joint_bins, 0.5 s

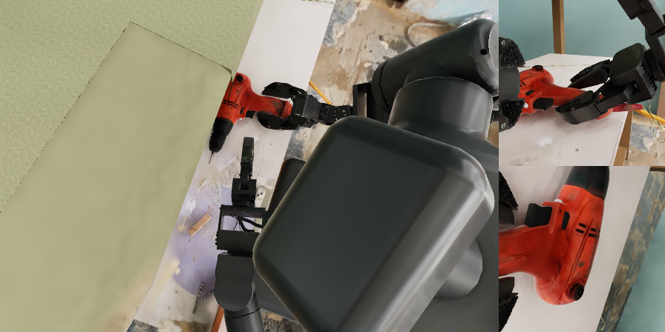R joints 60 -23 -2 -125 -3 1 -16, 247 -311 25, 88 -7 -47, 9 -95 30, 54. L joints -4 32 -54 -116 -72 -17 -17, 236 -163 105, 23 -92 -31, -10 29 -95, 0. Camera 168 29 845, 6 -19 -98, -95 -32 0

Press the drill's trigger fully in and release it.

127 128 128 129 128 128 128 61 129 129 129 127 128 128 127 0
